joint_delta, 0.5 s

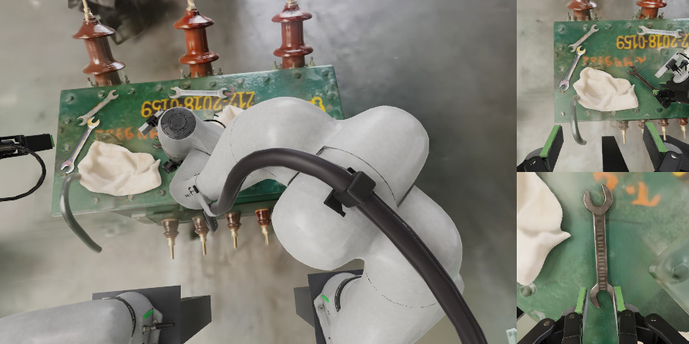R joints 30 24 13 -127 -15 165 12, 433 135 60, 17 19 -97, 72 -69 0, 33. L joints 5 -63 7 -160 1 126 10, 351 358 398, 50 -1 -87, 2 -100 3, 91. Camera 62 -59 966, 32 -3 -95, -8 -100 0

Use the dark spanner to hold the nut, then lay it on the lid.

R513542485533488514508501
